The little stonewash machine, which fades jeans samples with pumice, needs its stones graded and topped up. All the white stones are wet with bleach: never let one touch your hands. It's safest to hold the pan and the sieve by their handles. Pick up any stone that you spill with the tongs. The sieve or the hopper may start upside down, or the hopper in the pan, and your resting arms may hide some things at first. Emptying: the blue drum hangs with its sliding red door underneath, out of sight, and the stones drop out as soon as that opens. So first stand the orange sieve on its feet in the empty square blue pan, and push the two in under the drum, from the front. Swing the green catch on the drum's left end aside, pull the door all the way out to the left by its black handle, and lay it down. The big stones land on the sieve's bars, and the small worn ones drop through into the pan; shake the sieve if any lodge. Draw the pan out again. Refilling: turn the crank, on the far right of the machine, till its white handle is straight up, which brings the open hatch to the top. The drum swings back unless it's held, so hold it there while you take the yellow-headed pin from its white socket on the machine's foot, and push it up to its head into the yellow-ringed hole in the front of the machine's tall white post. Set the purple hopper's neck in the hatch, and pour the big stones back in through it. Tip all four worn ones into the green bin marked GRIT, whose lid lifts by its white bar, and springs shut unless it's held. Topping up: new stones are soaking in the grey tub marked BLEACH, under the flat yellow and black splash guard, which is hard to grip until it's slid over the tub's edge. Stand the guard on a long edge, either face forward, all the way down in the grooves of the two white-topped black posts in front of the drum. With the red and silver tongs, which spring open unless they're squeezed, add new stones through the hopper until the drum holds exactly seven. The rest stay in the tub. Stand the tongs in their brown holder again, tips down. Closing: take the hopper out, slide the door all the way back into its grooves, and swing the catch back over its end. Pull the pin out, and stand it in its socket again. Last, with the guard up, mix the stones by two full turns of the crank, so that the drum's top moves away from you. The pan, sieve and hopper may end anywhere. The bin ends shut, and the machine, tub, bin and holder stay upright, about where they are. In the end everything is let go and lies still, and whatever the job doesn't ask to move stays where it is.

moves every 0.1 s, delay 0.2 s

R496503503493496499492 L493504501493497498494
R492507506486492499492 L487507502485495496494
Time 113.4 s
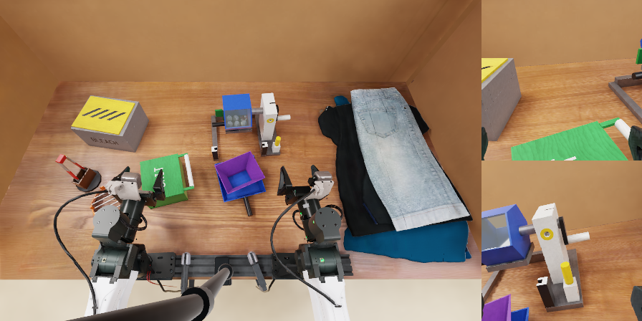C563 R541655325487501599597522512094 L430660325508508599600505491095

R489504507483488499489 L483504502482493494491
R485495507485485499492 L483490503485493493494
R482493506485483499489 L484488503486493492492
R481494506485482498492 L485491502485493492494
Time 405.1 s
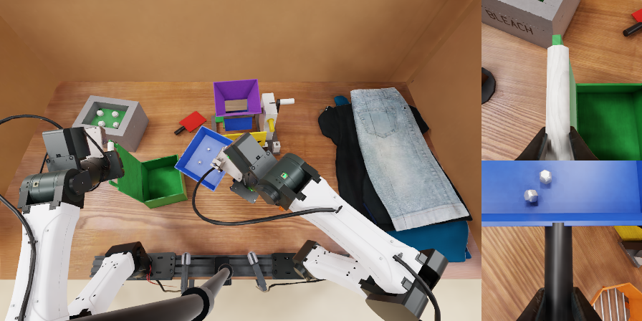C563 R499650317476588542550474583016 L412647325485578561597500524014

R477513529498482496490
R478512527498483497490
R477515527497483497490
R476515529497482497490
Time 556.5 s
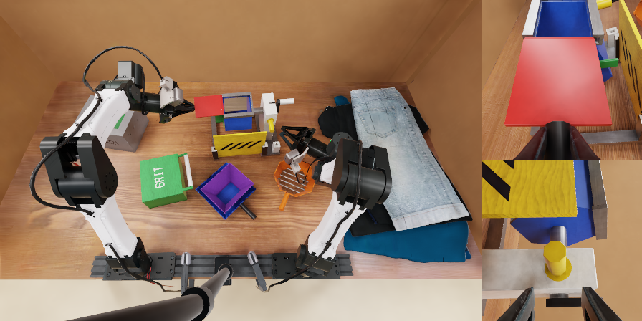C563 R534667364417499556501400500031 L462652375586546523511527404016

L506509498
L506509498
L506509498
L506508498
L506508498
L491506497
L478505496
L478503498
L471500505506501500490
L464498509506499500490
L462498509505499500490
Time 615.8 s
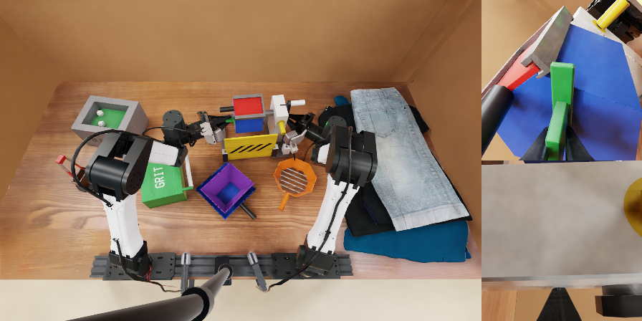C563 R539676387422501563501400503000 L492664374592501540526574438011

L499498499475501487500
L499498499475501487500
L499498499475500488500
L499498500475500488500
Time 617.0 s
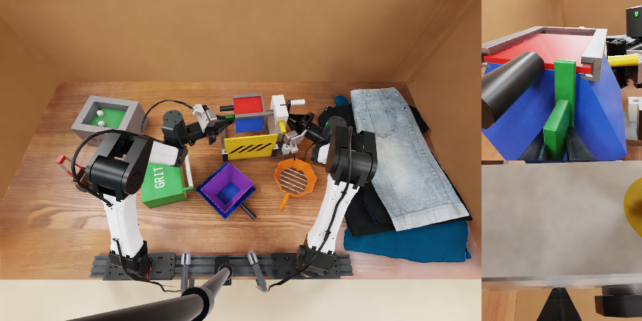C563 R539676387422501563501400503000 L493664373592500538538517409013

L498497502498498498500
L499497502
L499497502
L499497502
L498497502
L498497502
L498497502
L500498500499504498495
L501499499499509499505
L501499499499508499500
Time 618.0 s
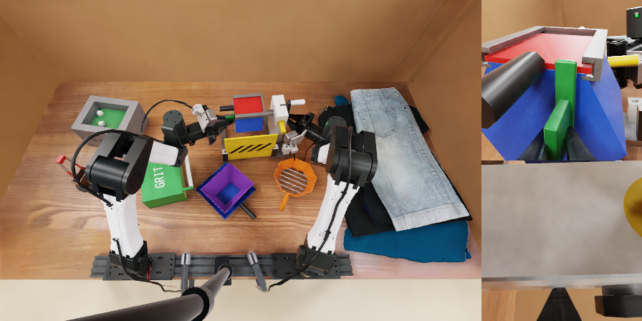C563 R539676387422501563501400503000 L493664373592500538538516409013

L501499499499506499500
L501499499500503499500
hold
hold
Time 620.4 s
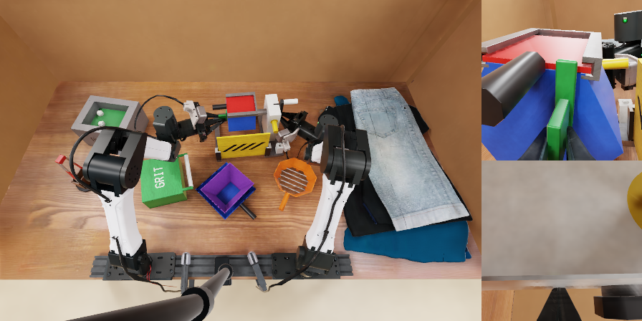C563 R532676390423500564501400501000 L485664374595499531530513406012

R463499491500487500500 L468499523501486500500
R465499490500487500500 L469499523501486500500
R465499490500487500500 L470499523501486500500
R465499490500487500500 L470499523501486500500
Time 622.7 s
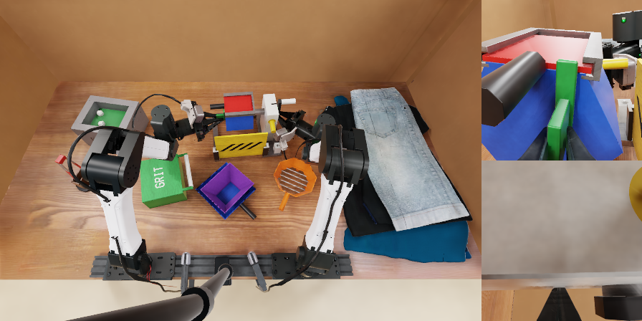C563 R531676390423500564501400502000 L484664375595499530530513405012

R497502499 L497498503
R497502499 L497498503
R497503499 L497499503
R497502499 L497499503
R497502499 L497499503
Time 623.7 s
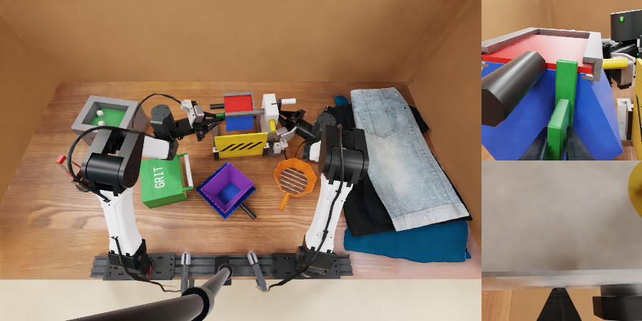C563 R531675391423500564501400501000 L484664375596500529529513405012

R525503480499499500514 L499499500501499500508
R532503474498499500505 L500499498
R533496467499502500507 L500499498
R528486461502503499505 L500499498
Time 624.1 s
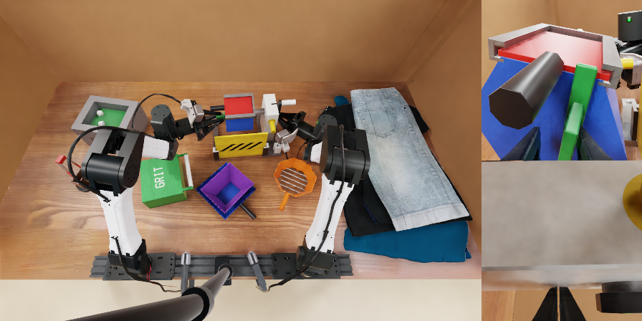C563 R535678385421502561502400505006 L484664376595500532532513406025

R520480463504503499505 L500499498
R516477463505503498514 L491498495
R516479460504504499513 L482498492
R515480461504504498506 L477498489500501501500
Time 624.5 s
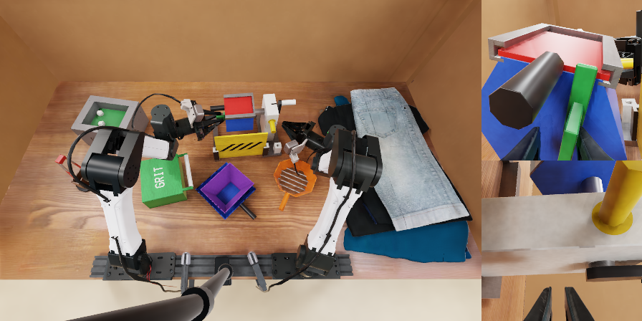C563 R538675375421501561502400505017 L484664376595500532532513406025

R513478463504503498510 L471493486496499502500
R510477466505503498510 L471486484494498504500
R508477469505503498505 L475479483497498504500
R508483478504503498500 L485480483502501503500
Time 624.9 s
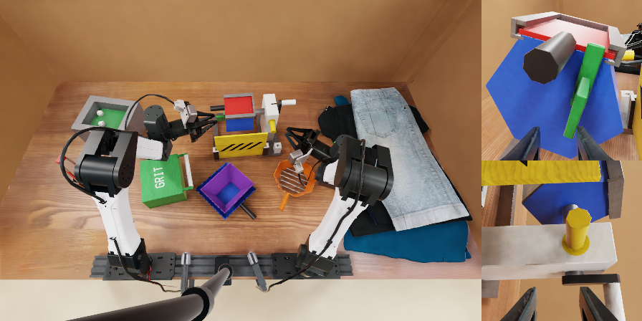C563 R539669363421500561501400502033 L476665375593505535535503407025

R504492491503502499500 L489487484502502503500
R500499500501501499500 L490493483499502503500
R498503504500501500500 L489492484499502502500
R498504506499501500500 L491489485501502502500
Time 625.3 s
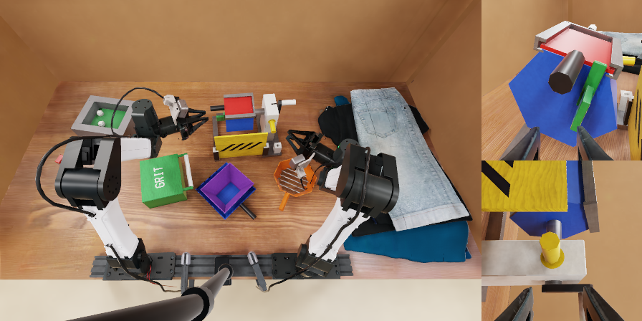C563 R538666359420499559500400499033 L470660374592510539539500408025

R500504507500501500500 L493490485501502502500
R502504507 L494491486501503502500
R502504507499502500500 L494491487501503501500
R501503507499502500500 L494490488502502501500
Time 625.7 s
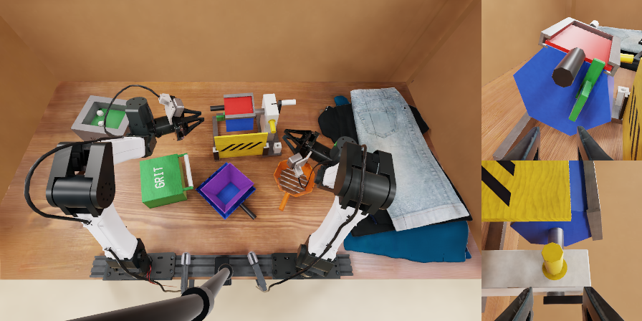C563 R535667360418500557501400500033 L468659372591513539540497408025

R502503507 L495489489503503501500
R505504505 L497489489504503500500
R507503504500504500500 L498490491504503500500
R509502504500504500500 L500491491504504500500
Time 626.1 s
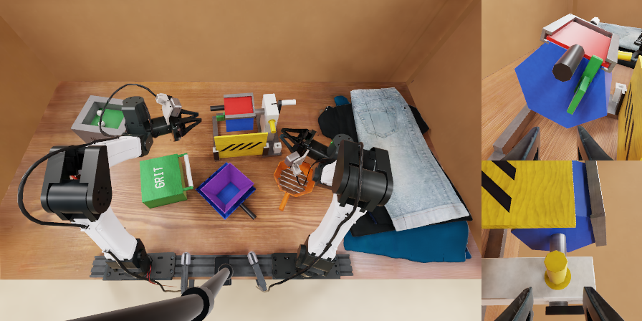C563 R533667361416500555501400501033 L466658371590516540541495409025

R509501504500504500500 L500491491504504500500
R509501504500504500500 L500491491504504500500
R508501503500504500500 L500490492505503499500
R508501502500504500500 L500489492505503499500
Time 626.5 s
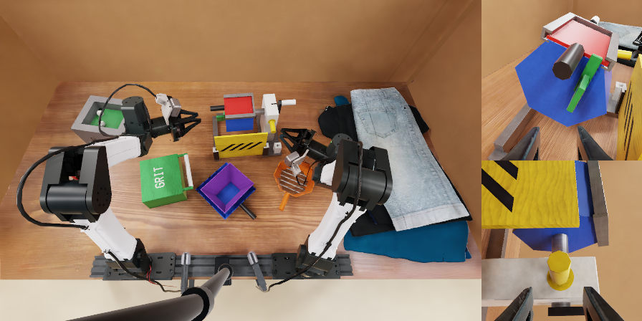C563 R533668362416500555501400501033 L466659371590516540541495409025

R508502502500504500500 L500490492504503499500
R508502502500504500500 L500492491503503499500
R508502502500504500500 L500492491503503499500
R508501502500504500500 L500492491503503499500
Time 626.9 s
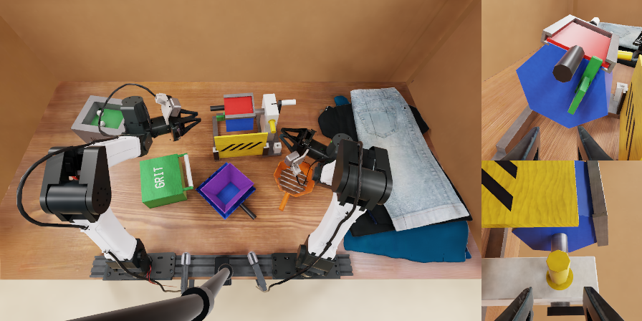C563 R533668362416500555501400501033 L466658371590515540541497409025

R508501502500504500500 L500492491503503499500
R508501502500504500500 L500492491503503499500
R507501502500504500500 L501495491502503499500
R507501502500504500500 L501499493
R507501502500504500500 L501502495
R508501502500504500500 L500503497
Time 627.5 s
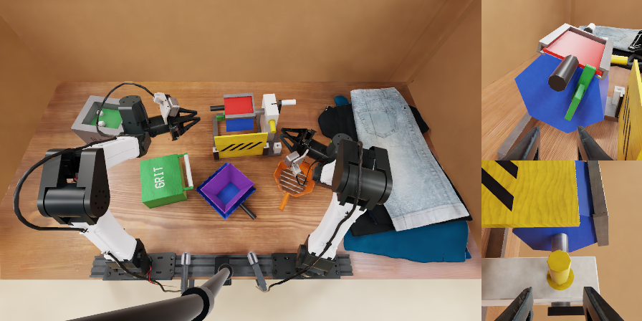C563 R533668362416500555501400501033 L466655370591513539540499408025

R508501502500504500500 L500503497
R506501501500503500500 L500503497
R505501501500503500500 L500503497
R505501501 L500503498
R505502501499503500500 L500502498
R505502501499503500500 L500502498
R505502501500503500500 L500502498
R505501501 L500502498
R505502501499503500500 L500502498
R505502501499503500500 L500502498
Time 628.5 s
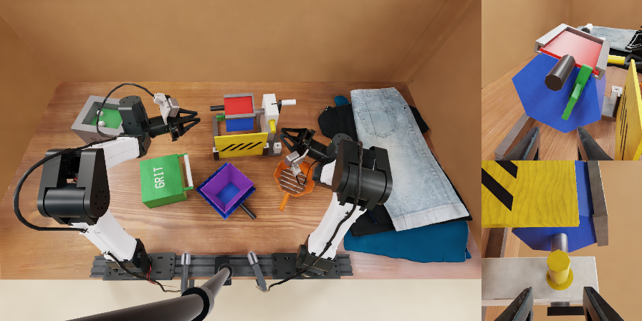C563 R533667362416500555501400500033 L466655370591513539539499408025

R505502501499503500500 L500502498
R505501501500503500500
R505501501500503500500
R505502501499503500500
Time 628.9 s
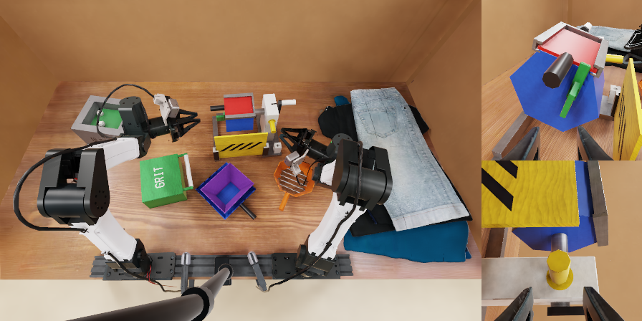C563 R533668362416500555501400500033 L466656369591514538539498408025

R505502501499503500500
R498501505500500500500
R491500509500498499500
R489500511500497499500
R489499509501497499500
R492500508
R494501507
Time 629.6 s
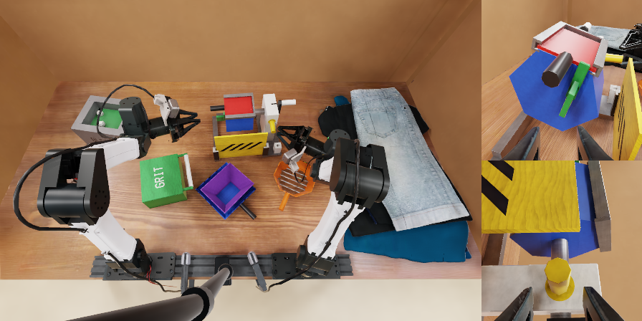C563 R530667365414500551500400501033 L466656369591514538539498408025

R494501507501501500500
R496501508
R496501509
R496500509
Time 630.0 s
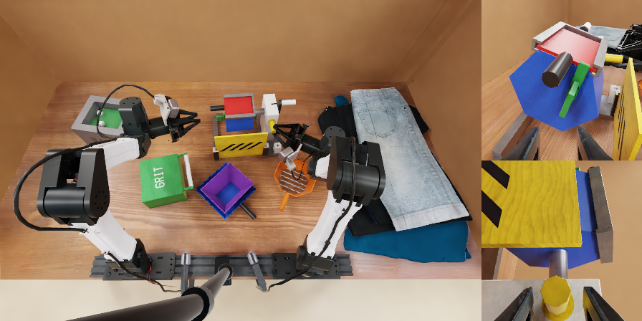C563 R527668365413500548500400500033 L466656369591513538539499408025

R499499508
R502500507499503500500
R504500506499503500500
R504500505500503500500
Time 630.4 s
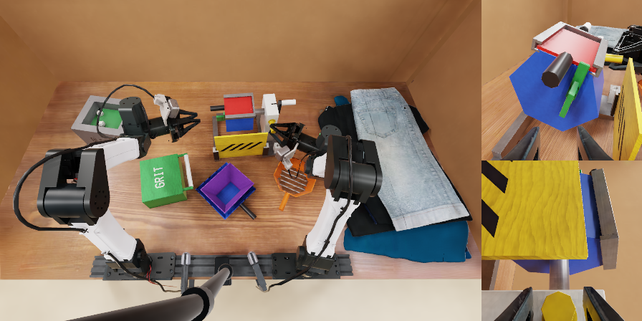C563 R525667367412500548500400500033 L466656369591513538539499408025

R504500504500503500500
R504500504500503500500
R504500504500503500500
R504500504500503500500
R504500504500503500500
R504500504500503500500
R504500504
R503500503
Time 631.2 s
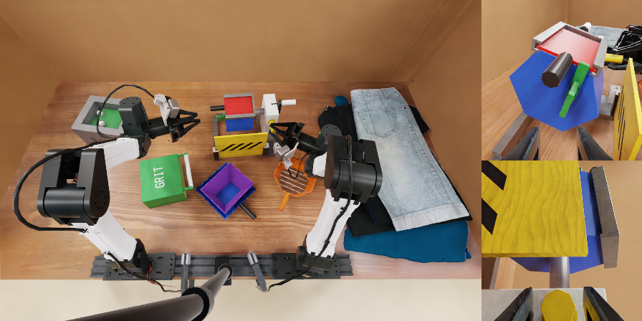C563 R525667367413500549500400500033 L466656369591513538539499408025

R502500502
R502500502
R502500501
R502500501
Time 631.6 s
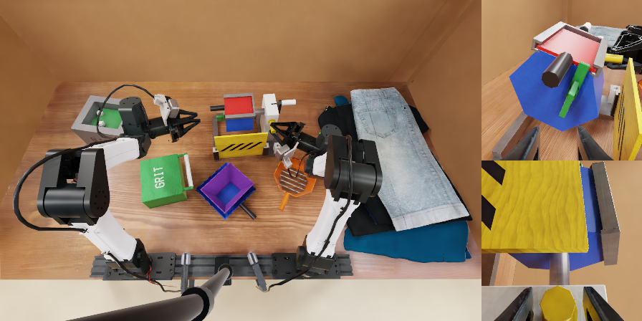C563 R525667368413500550500400500033 L466656369591513538539499408025

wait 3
R501500501500501500466
R501500501500500500466
R500500500500500500484
R500500500500500500484
R500500500500500500484
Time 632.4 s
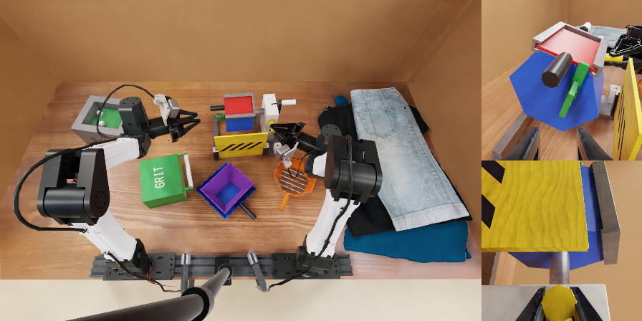C563 R525667368413500550500400500016 L466656369591513538539499408025

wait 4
R502498487
R504495473501500500490
R504496465
R504496465
R505495468496499500490
R505495468492500500490
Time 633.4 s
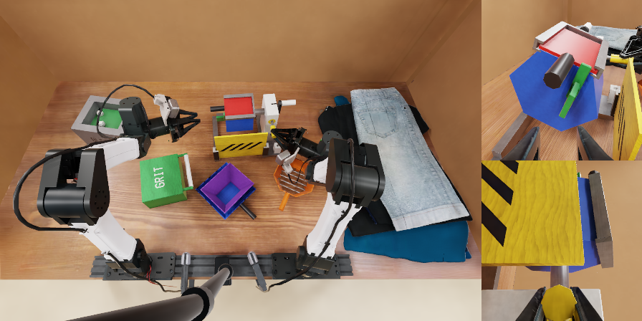C563 R526668361414500551500400500016 L466656369591513538539499408025

R506490472489500499490
R505488476488500498490
R505485479490500498490
R505484482491500497490
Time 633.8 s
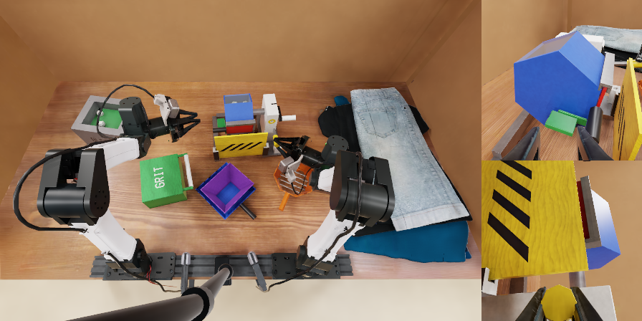C563 R528669353415510552504403525016 L466656369591513538539499408025

R506484488490500497490
R508481494493501496490
R508480498494502496490
R508483499491502496490
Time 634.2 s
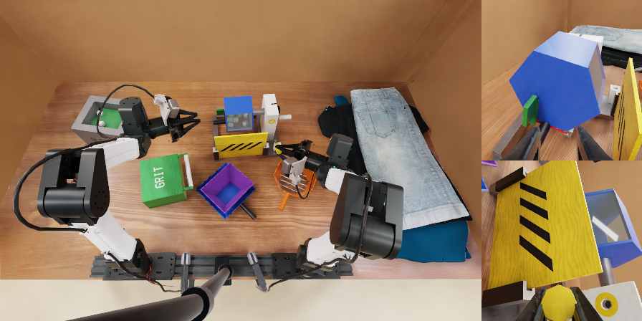C563 R529668347416522549506414550016 L466656369591513538539499408025

R507484501489502497490
R507484504489502497490
R507484506488502497490
R506487508486503498490
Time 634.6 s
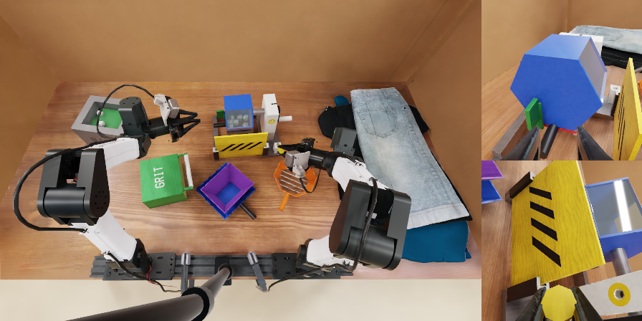C563 R530666346417534545507427568016 L466656369591513538539499408025

R505490510485503499490
R503493510482503500490
R502493513480503501490
R501491516480503501490
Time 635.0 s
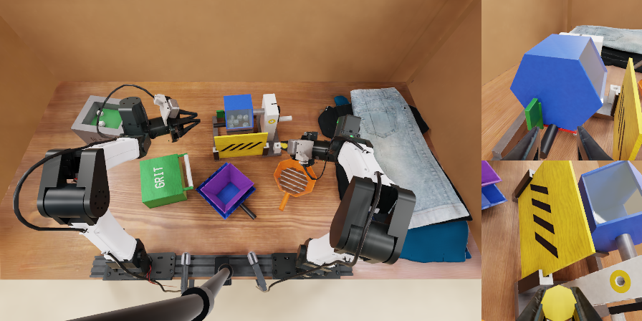C563 R533663348420546538509446584016 L466656369591513538539499408025

R499490520479503501490
R499488522479504501490
R499487526479504502490
R498486528478505502490
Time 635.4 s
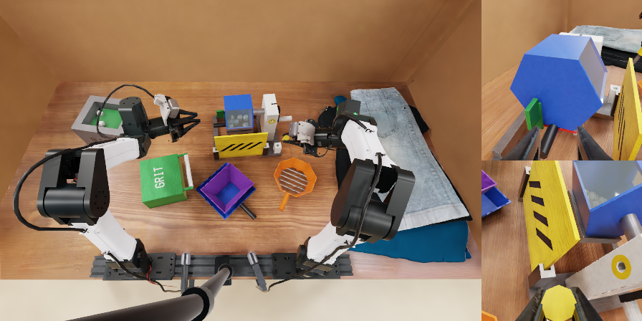C563 R534661354421553530512465593016 L466656369591513538539499408025

R498492528479505502490
R497498525480504502490
R496509514486503502490
R496514505492502502490
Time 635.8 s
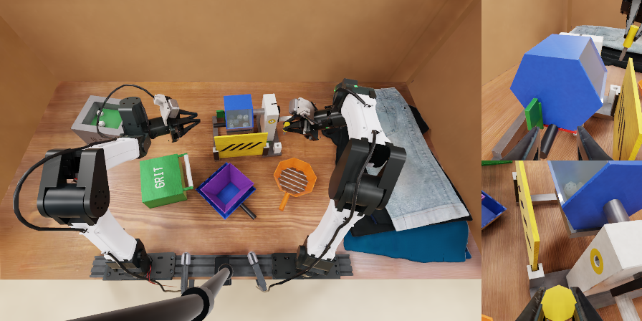C563 R535658363421559519516490598016 L466656369591513538539499408025

R495513498496501502490
R495512496497500503490
R494513494496500503490
R494512495497500503490
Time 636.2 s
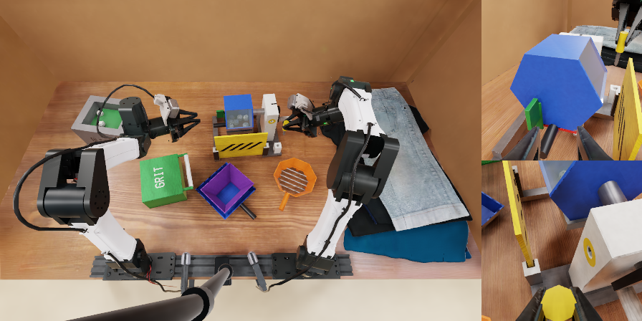C563 R535662364422560517518496598016 L466656369591513538539499408025

R494512495496500504490
R494511494496500504490
R493511495497500504490
R494509495497500504490
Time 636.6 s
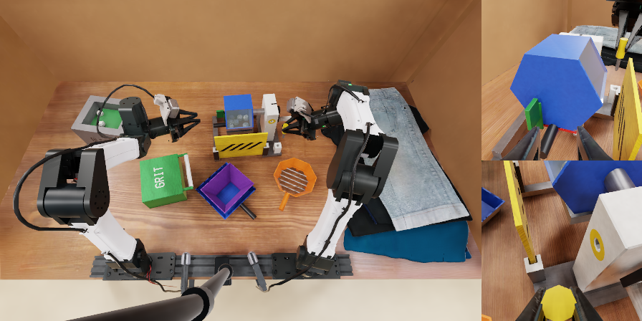C563 R535665364422561516518497598016 L466656369591513538539499408025

R494505495497500504490
R494503496498500503490
R494503496498500503490
R494502496498499504490
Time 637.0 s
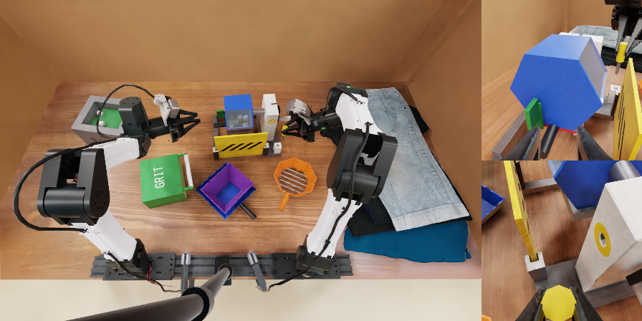C563 R535667363422561516518498598016 L466656369591513538539499408025

R494502496498499504490
R494501497499499504490
R494501498499499503490
R494500497499499503490
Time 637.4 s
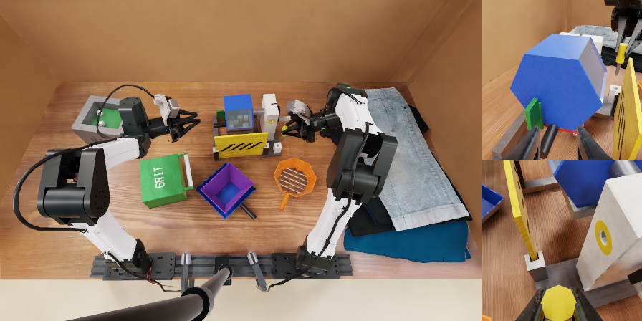C563 R535668363422561515518499598016 L466656369591513538539499408025

R494500498500499503490
R494500498500499503490
R494500497499499504490
R494500497499499504490
R494500498500499503490
R494500498500499503490
R494499497499499503490
R494499497499499504490
R494499497500499503490
R494500498500499503490
R494500497499499503490
R494499497499499504490
R494499497500499503490
R494499498500499503490
R494500497499499503490
R494500497499499504490
R494499498500499503490
R494499498500499503490
R494499497500499503490
R494500497499499504490
R494500497499499504490
R494502497499499504490
R494505497499499504490
R493506497499499504490
R493508495499499504490
R492510495499499504490
R492509495498499505490
R492505496498499505490
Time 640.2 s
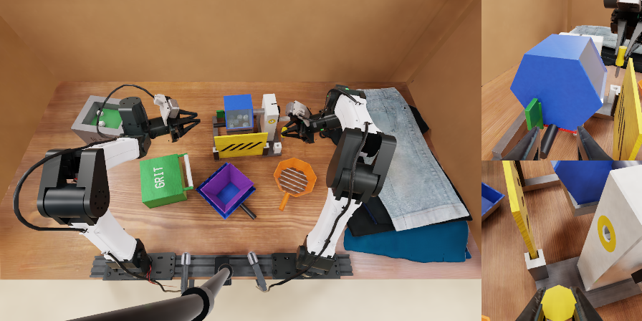C563 R535670363422561515518499598016 L466656369591513538539499408025

R493503496499499504490
R493501496499499504490
R493501496499499504490
R493501496499499504490
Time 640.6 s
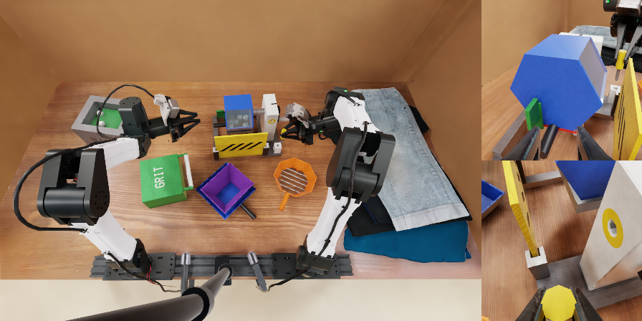C563 R534671363422561514518500598016 L466656369591513538539499408025

R493500496499499504490
R493500496499499504490
R494500497500499504490
R494500497500499504490
R494499497500500504490
R495499498500500504490
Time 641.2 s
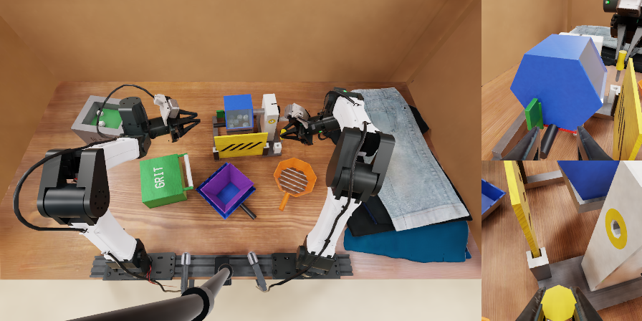C563 R534672362422561514518501598016 L466656369591513538539499408025

R495498498500499504490
R495497498500499504490
R495497499500500504490
R495497500501500504490
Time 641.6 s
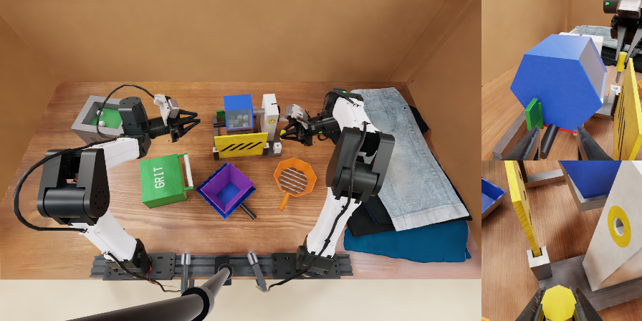C563 R534672362422561514518501598016 L466656369591513538539499408025

R495497499500500504490
R495497498500499504490
R495497498500499504490
R495497499501500504490
R495497500501500504490
R495497498500500504490
R495496498500499504490
R495496498500499504490
R495496499501499504490
R495497500501500504490
R495497500501500504490
R495496499500500504490
R495496498500499504490
R495496498500499504490
R495499500501500504490
R495502500501500504490
R494501498500500504490
R494500497500499504490
R495499498500500504490
R495498498500500504490
R495498498500500504490
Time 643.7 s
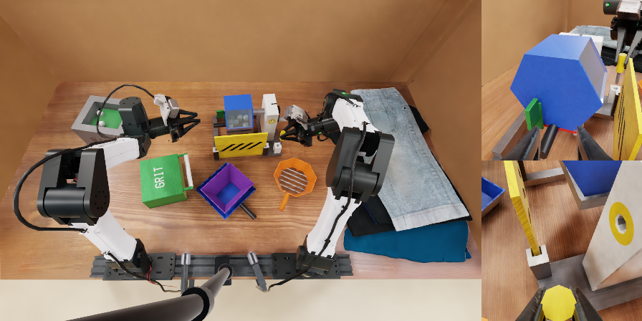C563 R534673362422561514518500598016 L466656369591513538539499408025

R495498498500500504490
R495498498500500504490
R495497498500499504490
R495497498500499504490
R495497499500500504490
R495497500501500504490
R495497499500500504490
R495497498500499504490
R495497498500500504490
R495497499500500504490
R495497499500500504490
R495497498500500504490
R495497498500500504490
R495497498500499504490
R495497498500499504490
R495497499500500504490
R495497500501500504490
R495497499500500504490
R495497498500499504490
R495497498500499504490
R495497499500500504490
R495497500501500504490
R495497499500500504490
R495497498500499504490
R495497499500500504490
R495497501501500504490
R495497500501500504490
R495497500500500504490
R495497499500500504490
R495497499500500504490
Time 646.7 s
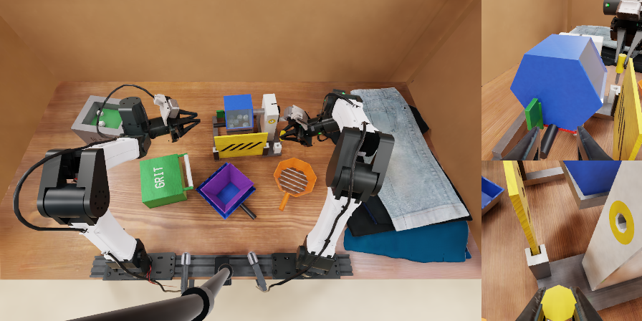C563 R534673363422561514518500598016 L466656369591513538539499408025

R495497499500500504490
R495497499500500504490
R495497499500500504490
R495498499500500504490
R496499499500500503490
R497499499
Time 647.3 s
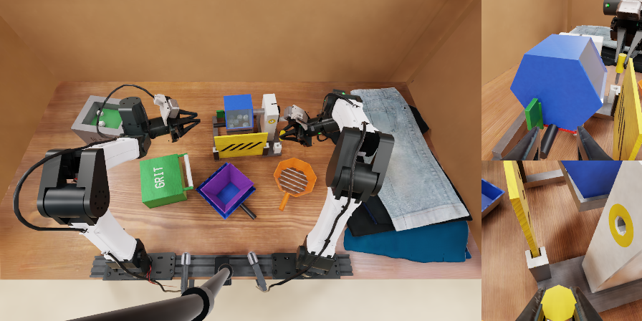C563 R533673362421559514518500598016 L466656369591513538539499408025

R498499499
hold
hold
hold
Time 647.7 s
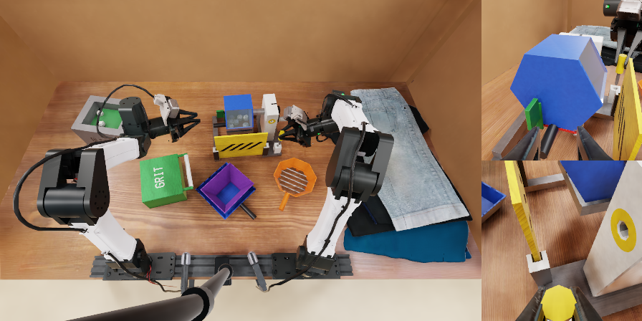C563 R533673362420558514518501598016 L466656369591513538539499408025

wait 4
R500502500
R500505501
R500507500
R500505500
R500504499
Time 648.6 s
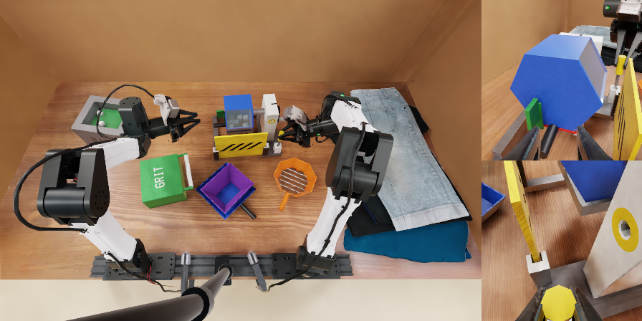C563 R533674363420558515518499598016 L466656369591513538539499408025

R500503500
R500503500
R500502500
R500502500
R500502500
R500502500
R501502500
R501502500
R500502500
R500502500
R501502500
R501502500
R501502500
R501502500
R501502500
R500502500
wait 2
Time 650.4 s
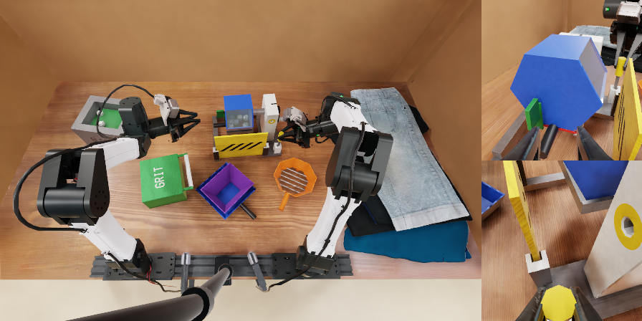C563 R533674362420558515518500598016 L466656369591513538539499408025

hold
R501507500
R501512500
R500515500
R501512499
R501510500
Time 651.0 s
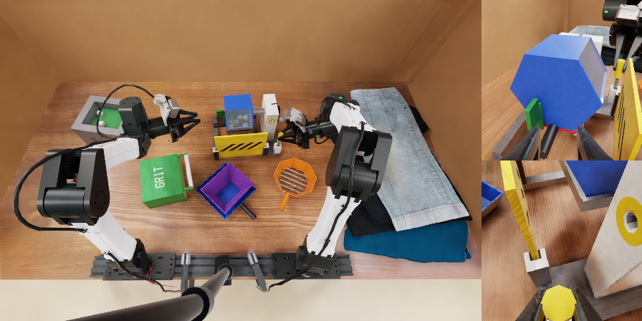C563 R532677362419557515518500598016 L466656369591513538539499408025

R501509500
R501511500
R501511499
R501511499
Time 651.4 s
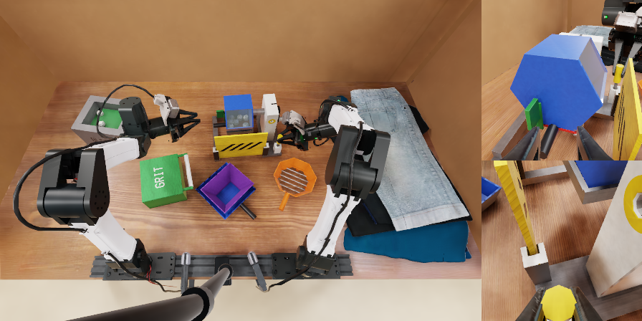C563 R532679363419557515518500598016 L466656369591513538539499408025

R502508499
R502506499
R502504500
R502503500
